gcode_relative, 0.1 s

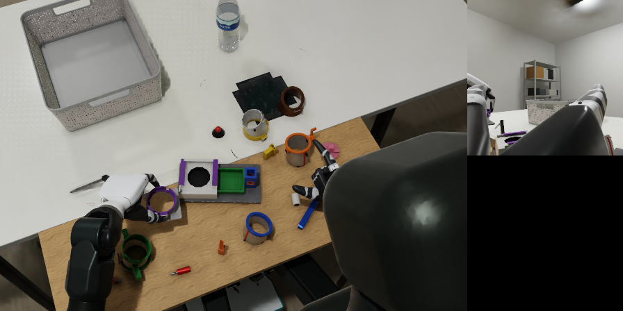R 403 -147 155, 64 59 48, 68 -73 -1, 103, tips -15 4 213, -8 124 209, -21 60 145, -42 70 137, -64 81 133. L 457 174 106, -11 -62 -77, 98 -21 3, 70, tips 21 69 187, 15 157 183, 26 99 132, 45 106 120, 66 117 112. Camera -4 184 1107, 44 -18 -88, -38 -93 0

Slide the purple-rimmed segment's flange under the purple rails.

T2 G91 G1 X-2.3 Y-14.8 Z-1.8 A0.1 B-0.1 C-2.3 S24.2
